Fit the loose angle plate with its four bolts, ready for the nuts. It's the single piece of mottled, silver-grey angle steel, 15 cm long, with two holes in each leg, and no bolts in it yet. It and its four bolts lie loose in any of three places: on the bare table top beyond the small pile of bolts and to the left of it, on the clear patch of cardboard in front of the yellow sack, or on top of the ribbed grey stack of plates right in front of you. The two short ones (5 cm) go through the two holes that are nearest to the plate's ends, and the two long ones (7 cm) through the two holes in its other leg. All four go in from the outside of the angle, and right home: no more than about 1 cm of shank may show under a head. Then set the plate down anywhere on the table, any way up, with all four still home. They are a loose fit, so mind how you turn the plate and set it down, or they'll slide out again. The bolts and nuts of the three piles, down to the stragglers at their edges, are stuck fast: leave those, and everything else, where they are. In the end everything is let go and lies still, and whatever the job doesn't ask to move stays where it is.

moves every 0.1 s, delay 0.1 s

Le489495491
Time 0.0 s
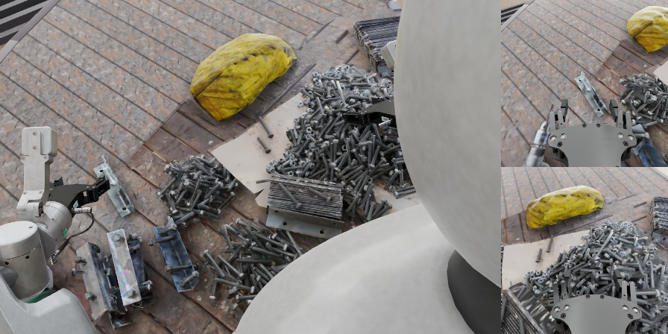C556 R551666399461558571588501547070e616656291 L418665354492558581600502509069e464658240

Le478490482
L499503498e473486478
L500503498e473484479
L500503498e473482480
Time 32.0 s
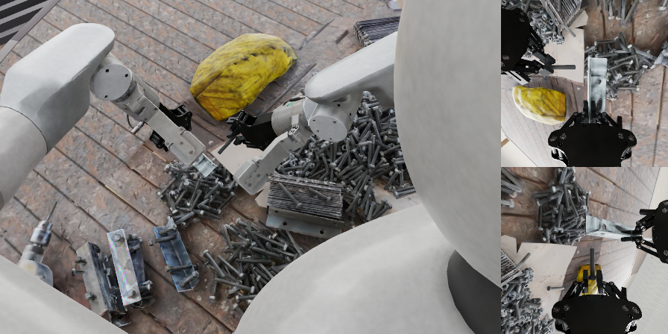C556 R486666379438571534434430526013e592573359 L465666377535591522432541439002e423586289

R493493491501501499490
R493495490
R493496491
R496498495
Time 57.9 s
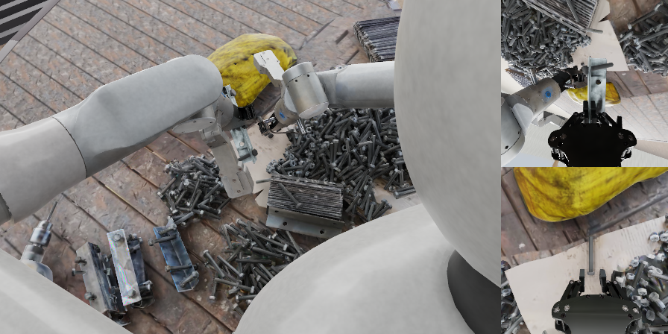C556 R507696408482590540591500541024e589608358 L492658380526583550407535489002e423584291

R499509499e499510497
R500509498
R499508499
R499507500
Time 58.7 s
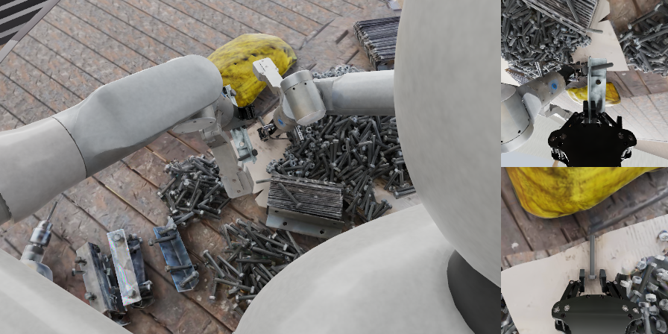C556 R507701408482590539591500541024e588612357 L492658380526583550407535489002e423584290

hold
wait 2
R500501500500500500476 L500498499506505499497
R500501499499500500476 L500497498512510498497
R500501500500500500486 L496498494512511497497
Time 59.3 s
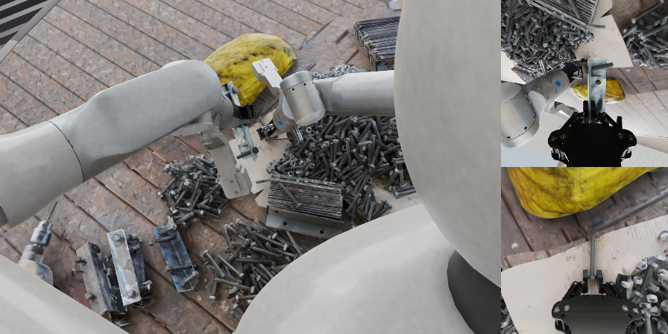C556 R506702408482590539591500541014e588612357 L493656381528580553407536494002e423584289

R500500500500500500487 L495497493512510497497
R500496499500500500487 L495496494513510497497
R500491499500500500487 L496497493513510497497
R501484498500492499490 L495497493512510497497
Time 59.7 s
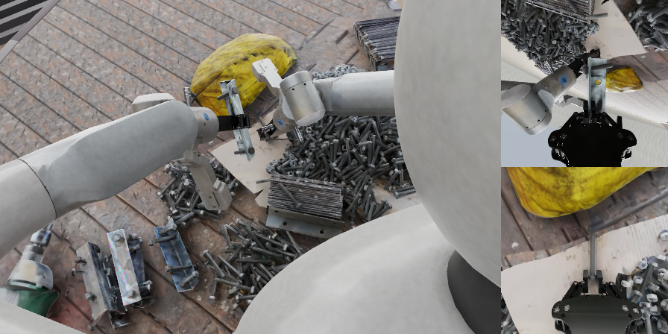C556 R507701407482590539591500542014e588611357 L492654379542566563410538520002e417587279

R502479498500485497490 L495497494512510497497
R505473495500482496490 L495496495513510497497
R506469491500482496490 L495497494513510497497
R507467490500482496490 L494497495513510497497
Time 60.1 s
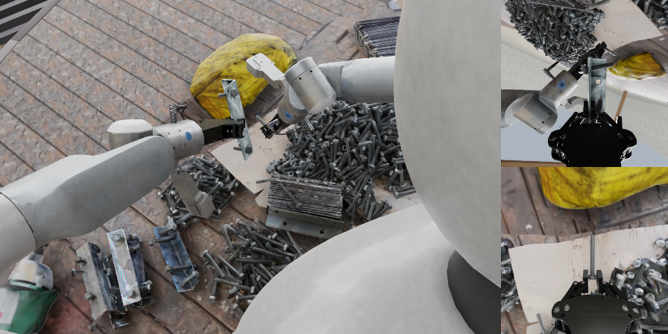C556 R507695405479592534582497557014e591606359 L492652377553553566415536539002e414590272

R507468489501482496490 L494497495512510497497
R506468489501482497490e517483501 L494497495512510497497
R506469488500482497490e516483500 L494497496513510497497
R506468487500482497490 L494497496513510497497
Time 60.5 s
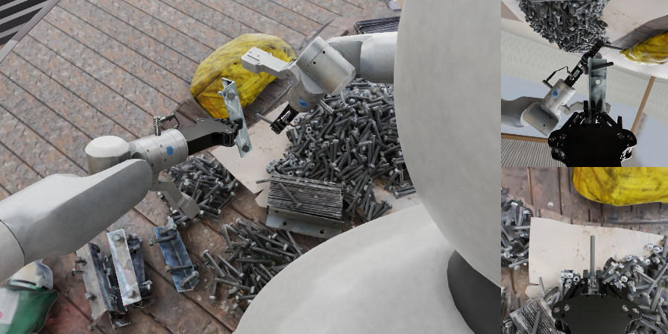C556 R510683399477593528563493577014e598598360 L491649375566537565425529559002e413592268

R506467487500482496490 L494497495513510497497
R506468487500482496490 L495497495513510497497
R505469487501482497490 L496498496513510497497
R505469486501482497490e504461497 L497497496513511498497
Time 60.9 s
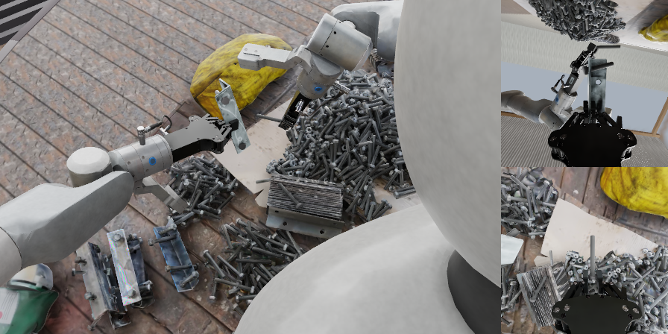C556 R513670392475595519537491592014e603588360 L490646372579519558439517577002e414596268

R505469486500482496490e501455496 L497496497513511498497
R505466489502482496490 L497494497513510497497e505516509
R503468486501482496490 L497495497513510497497e506517510
R502469484501482496490e494457490 L496496497513510496497
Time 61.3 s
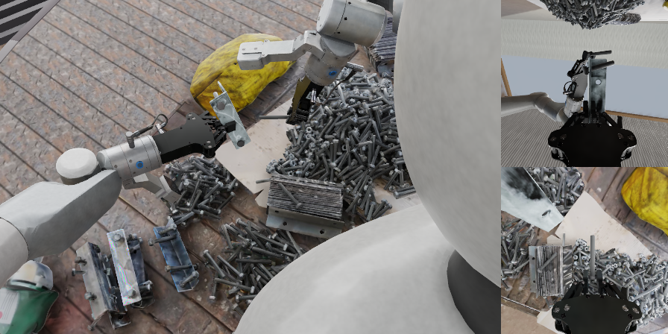C556 R515659386476596512511490599014e604574358 L489644370588506547453502588002e415600272

R500469486501482496490e491456488 L497496497513510497497
R501479494502489497490 L498498499508506498497
R498483494502491498490 L499499502
R497484489500489498490
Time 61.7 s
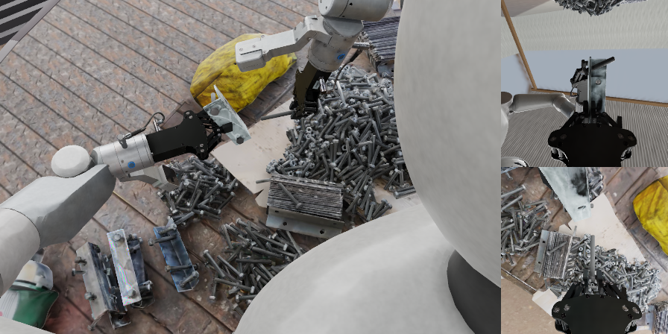C556 R516650381479597508490490599014e601561355 L488642369593498536463491593002e418605276

R495482490500489498490e490476490
R498488495501493499490e492481492
R496492498502494499490
R493495495500494498490
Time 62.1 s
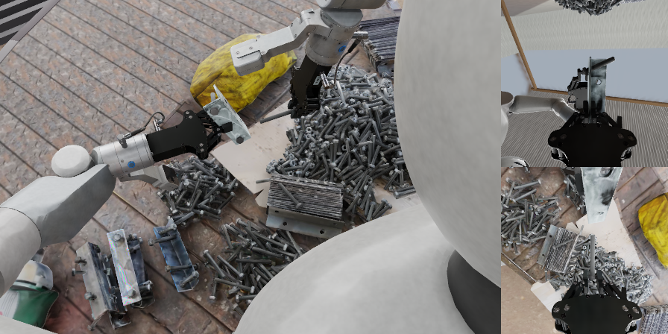C556 R514645377480598505478490597014e599555352 L488642369593497537463491593002e418605277

R492496495500494498490
R493496497501496499490
R495497498501496500490
R494496497500496500490
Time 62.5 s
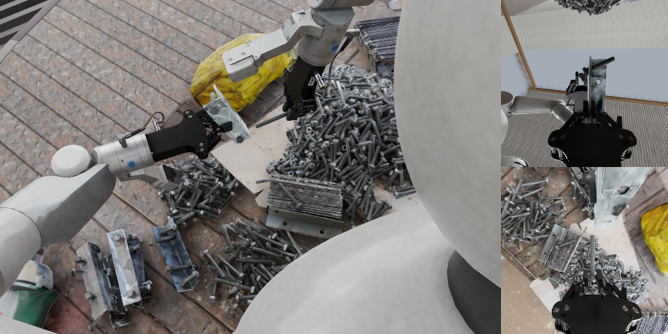C556 R512644375482598503471491595014e595553351 L488642369593497537463491593002e418605277

R494496497500496499490
R495497498500496499490
R497498500
R499498501
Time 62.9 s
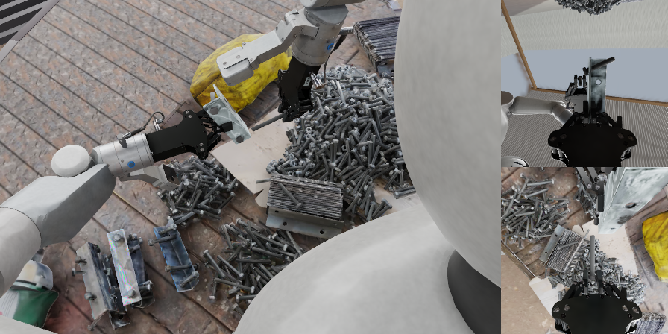C556 R510643374483598502465492593014e593552351 L488642369593497537463491593002e418605277

hold
hold
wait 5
R497501507501500499490
R495501515501500497490
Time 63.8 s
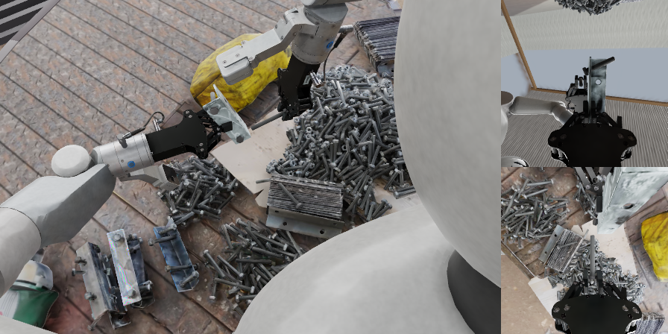C556 R510642374483598502465492593014e592551351 L488642369593497537463491593002e418605277

R496501511
R496502510500500498490
R496502510500500498490
R495502511
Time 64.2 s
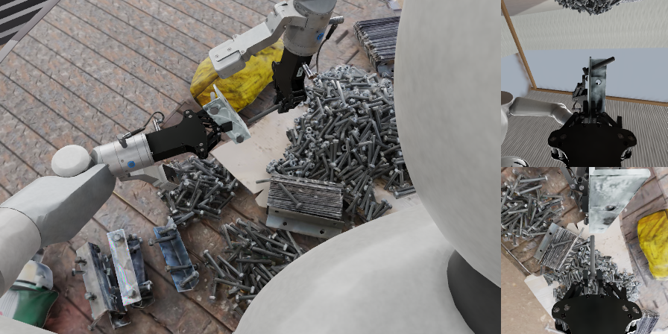C556 R508642378486599503464492593014e588551351 L488642369593497537463491593002e418605277

R495503505
R496503502
R496503500
R495503499
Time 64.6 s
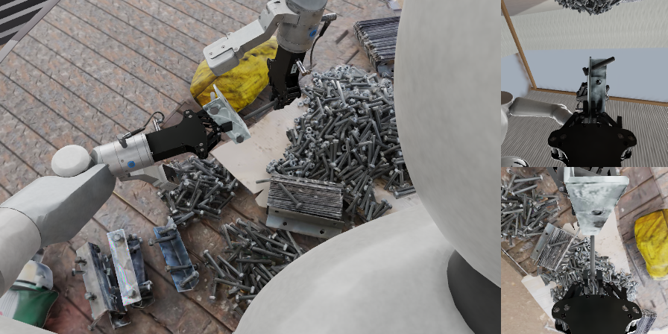C556 R506643381487599503464492593014e584552351 L488642369593497537463491592002e418605277

R494503498
R493503498
R494503498
R496502499
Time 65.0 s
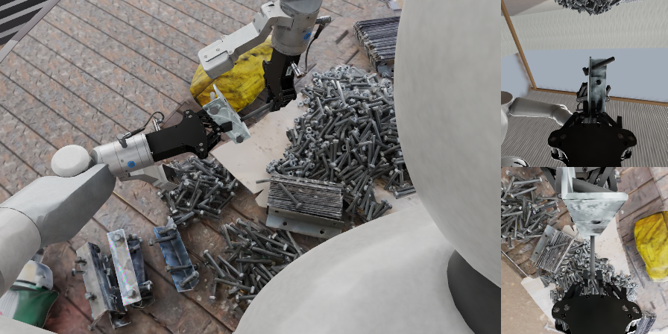C556 R504644380487599503464492593014e583553351 L488642369593497537463491592002e418605277

R498501499
hold
hold
R492503497
R485506495
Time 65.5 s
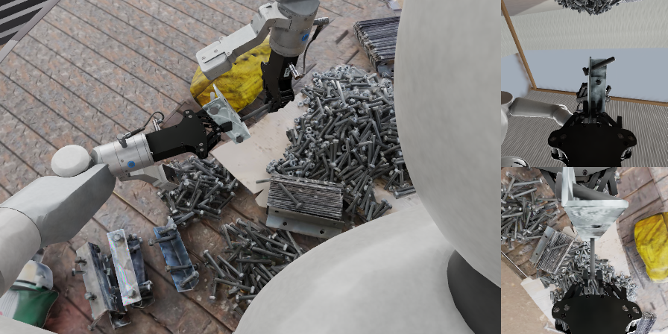C556 R503644380487599503464492593014e581553351 L488642369593497537463491592002e418605277

R483507494
R486506495
R489505496
R494503498
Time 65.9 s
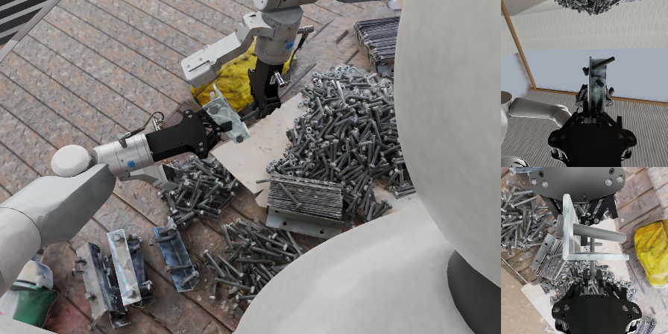C556 R498646378487599503464492593014e577555351 L488642369593497537463491592002e418605277

R495503499
R494503499e496509504
R492503497e495510504
R492503497
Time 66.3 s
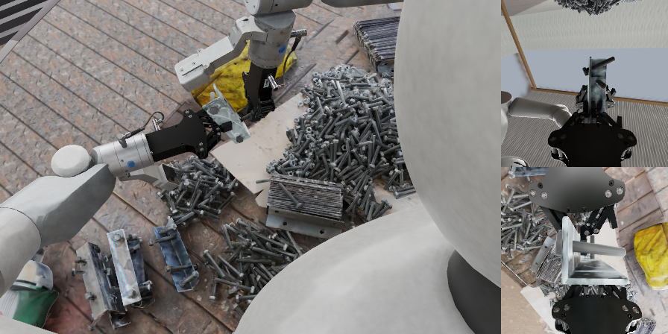C556 R495648377487599504464492593014e575557352 L488642369593497537463491592002e418605277

R493503498
R495503498
R498501499
hold
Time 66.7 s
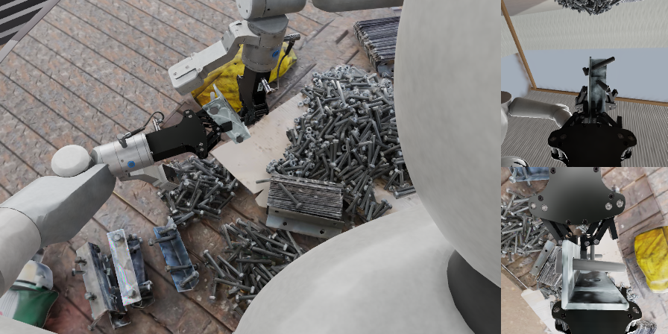C556 R493649376487599503464492593014e573559352 L488642369593497537463491592002e418605277

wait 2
R500500500500500499514
R500500500500500499512
R500500501500500500510
hold
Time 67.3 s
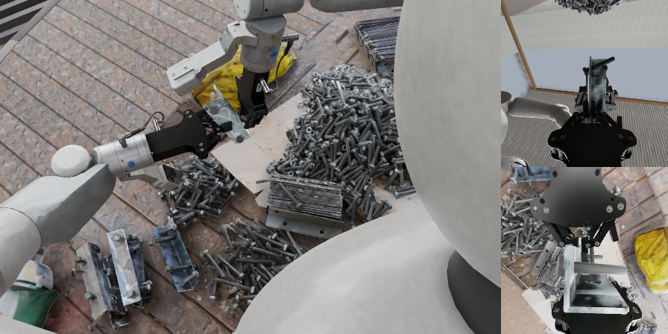C556 R493649376487599503464493593024e573559352 L488642369593497537463491592002e418605277

hold
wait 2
R504496502
R507491502
R511488501501508501500
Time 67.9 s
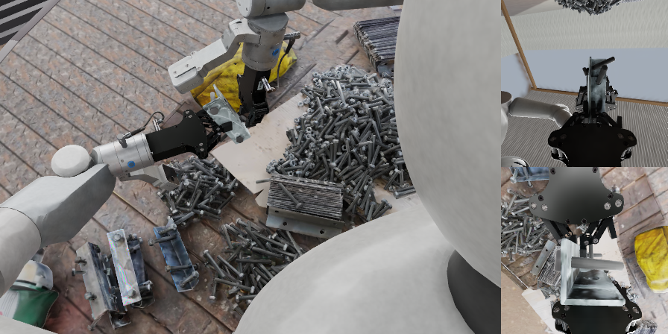C556 R494648377487599503464493593025e575558352 L488642369593497537463491592002e418605277

R513488500501515503500
R520493495500517505500
R527497492500517505500
R529506487499516504500
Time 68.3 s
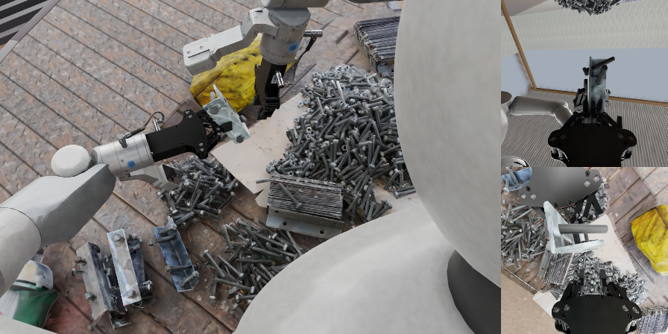C556 R500644377483598508485489598025e585559354 L488642369593497537463491592002e418605277

R525512485499516504500e536516506
R522518482498517504500e530512502
R521519484500517504500
R518522483500516504500
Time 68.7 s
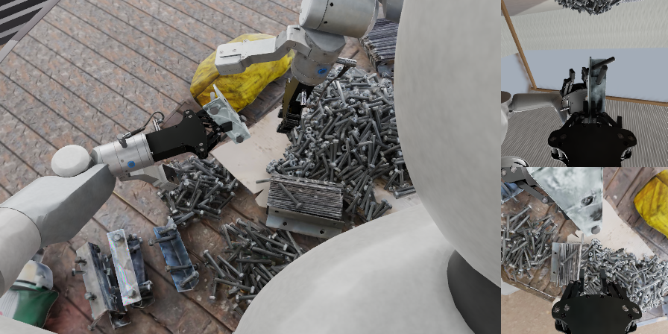C556 R510648372479597513512490599025e598564356 L488642369593497537463491592002e418605277

R517524482499516504500
R515525483499517503500e507493496
R514525484500517503500e504496498
R511525484501516503500
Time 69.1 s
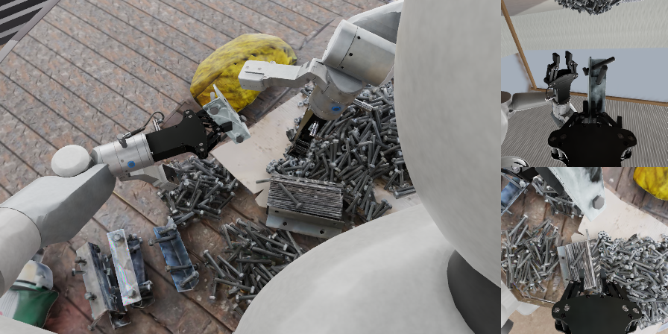C556 R516658366477596518537492592025e604565356 L488642369593497537463491592002e418605277

R509526481500516504500
R508528481499516503500
R508529481499517503500e502532508
R505519486499509502500e504529506
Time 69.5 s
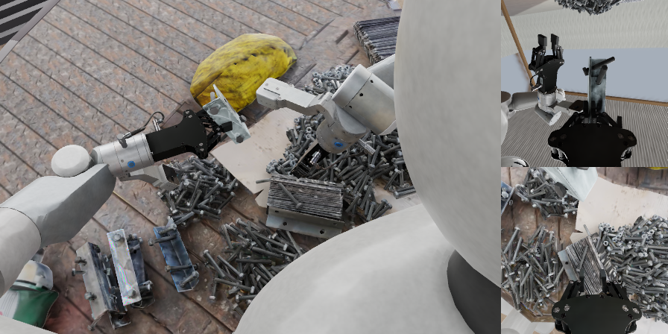C556 R518666362476594524557493582025e604568357 L488642369593497537463491592002e418605277

R502518484497508502500
R501517490499510503500
R502519486499509502500e499528504
R502512491499505501500e502524502
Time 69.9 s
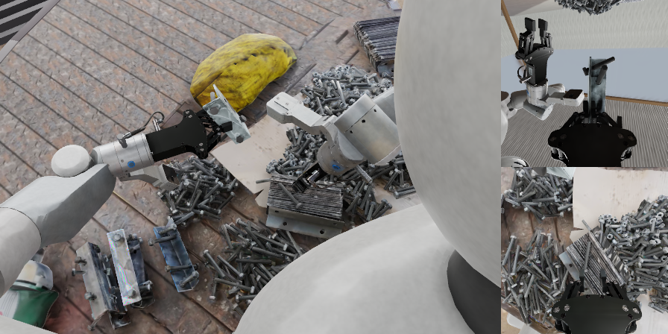C556 R520674358477593529571496570025e605578359 L488642369593497537463491592002e418605277

R500510491498504501500
R500509495500505501500
R499510494500505501500
R500509494499504501500e500517500
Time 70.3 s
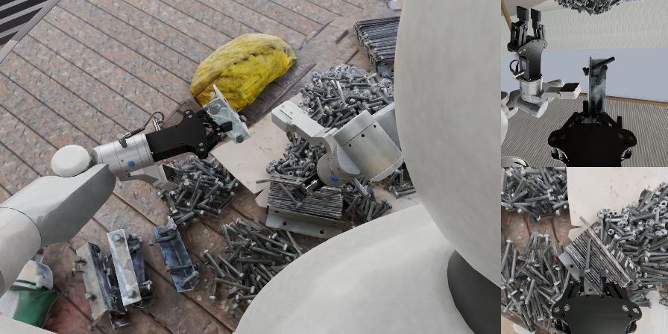C556 R520678356478593530577498564025e605585360 L488642369593497537463491592002e418605277

R500509495499504501500e502517500
R500509495499504501500
R500508496500504501500
R500505497
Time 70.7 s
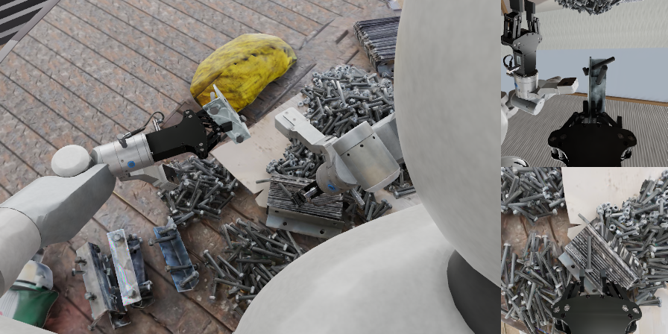C556 R520681355478593531580499560025e604590360 L488642369593497537463491592002e418605277

R500503497
R500501498
R500501498
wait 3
R499503498
R499506498
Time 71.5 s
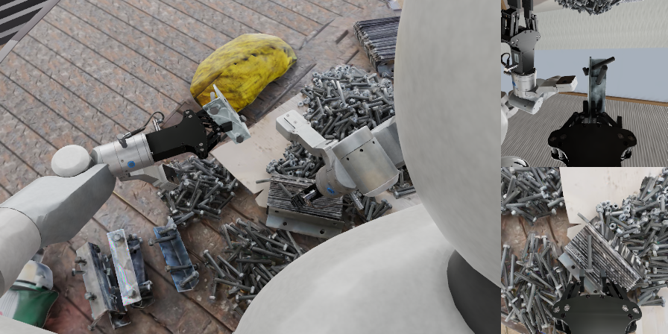C556 R520683354478592531581499558025e604591360 L488642369593497537463491592002e418605277

R499508499
R499508500499499500500
R499506499
R500506500
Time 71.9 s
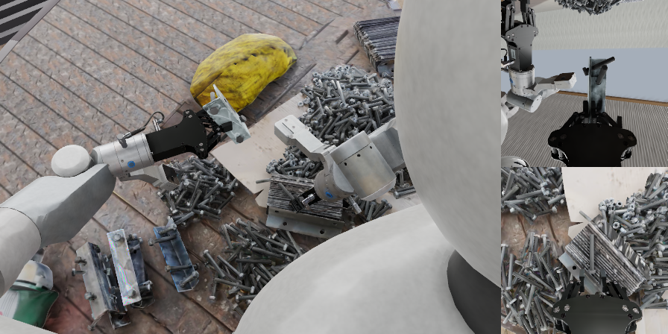C556 R520685353478593531581500559025e603593360 L488642369593497537463491592002e418605277

R500507500e502510499
R500508500e502511499
R500508500
R500507501
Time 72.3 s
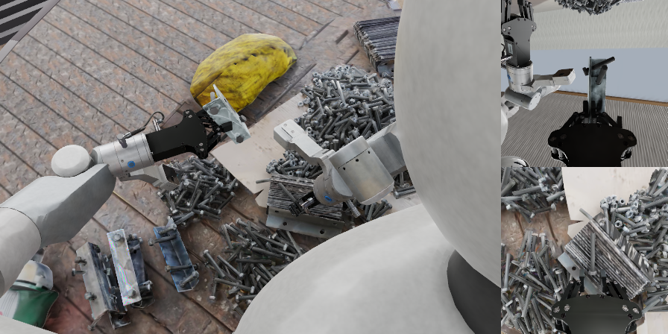C556 R520688353478593530580500559025e603595360 L488642369593497537463491592002e418605277

R500508501
R500505500
R500502500
hold
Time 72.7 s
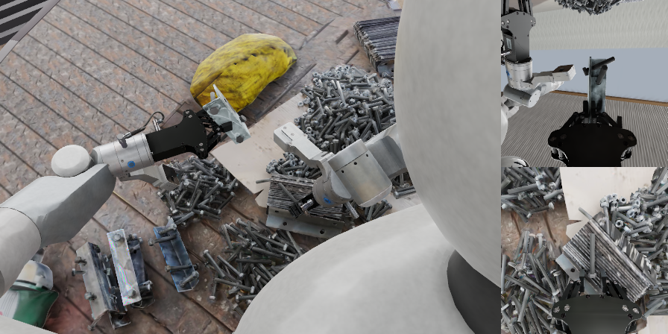C556 R520690354478593530581500559025e603597360 L488642369593497537463491592002e418605277

hold
R500501500500500500475 L499500498493499497497
R500501500500500500475 L497500496486499493497
R501500500500500500486 L495500493483499492497
